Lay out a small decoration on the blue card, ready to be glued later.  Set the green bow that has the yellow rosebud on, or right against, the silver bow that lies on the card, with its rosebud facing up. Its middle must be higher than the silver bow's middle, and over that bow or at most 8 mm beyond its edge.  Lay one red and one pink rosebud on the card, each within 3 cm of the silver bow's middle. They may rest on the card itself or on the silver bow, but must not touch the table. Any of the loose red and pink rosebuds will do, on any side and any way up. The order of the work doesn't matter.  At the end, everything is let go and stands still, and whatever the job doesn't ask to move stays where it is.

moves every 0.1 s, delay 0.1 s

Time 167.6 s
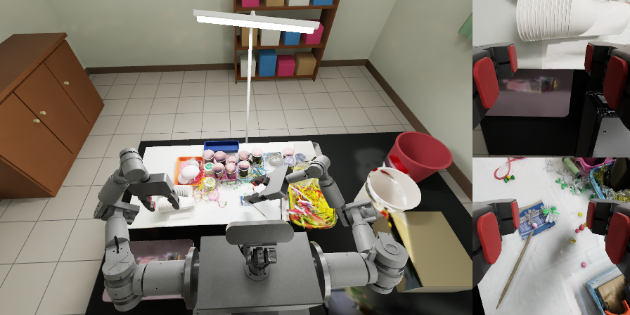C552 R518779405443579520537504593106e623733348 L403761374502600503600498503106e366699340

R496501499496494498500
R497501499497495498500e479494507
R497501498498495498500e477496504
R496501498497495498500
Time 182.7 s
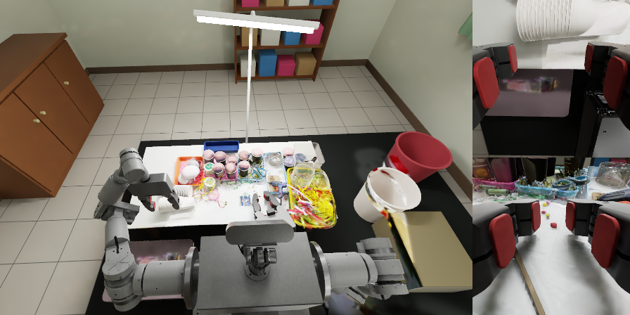C552 R533786402476534591597500525046e623763277 L403761374502600503600498503106e366699340

hold
R500499500500500500508
R500499500500500500509
R500500500
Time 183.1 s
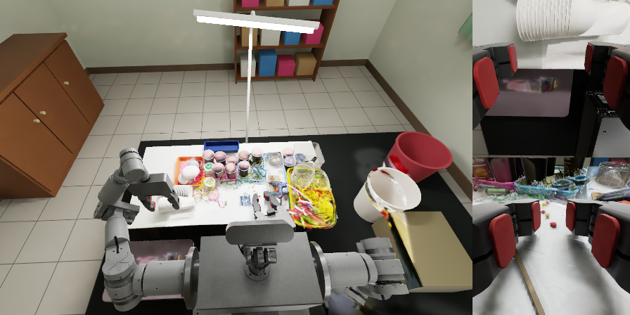C552 R533786402476534591597500525045e623763276 L403761374502600503600498503106e366699340

hold
R500500500500500500510
R500500500500500500505
hold
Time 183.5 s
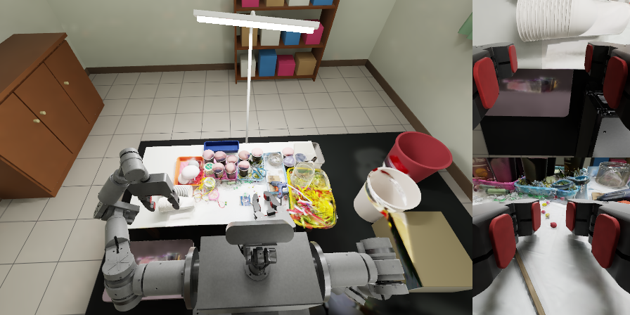C552 R533786402476534591597500525038e623763276 L403761374502600503600498503106e366699340

hold
R500500500500500500512
hold
hold
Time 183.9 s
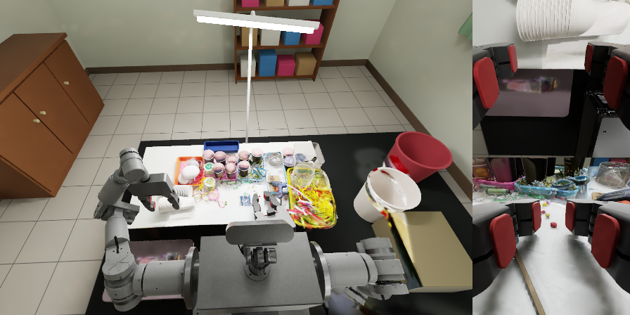C552 R533786402476534591597500525033e623763276 L403761374502600503600498503106e366699340

R500500500500500500507
R500500500500500500509
hold
hold
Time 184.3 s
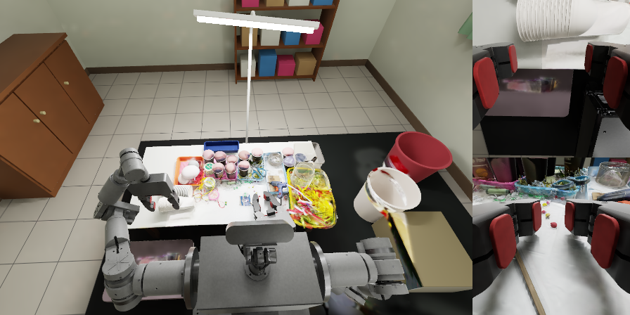C552 R533786402476534591597500525030e623763276 L403761374502600503600498503106e366699340

R501500500500500500510
R500500500500500500507
hold
hold
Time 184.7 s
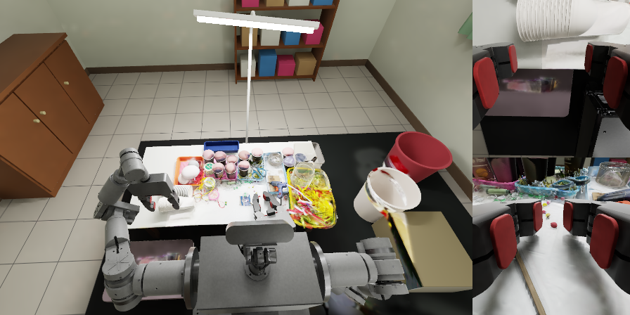C552 R533786402476534591597500526029e623763276 L403761374502600503600498503106e366699340

R500500500500500500508
hold
hold
hold
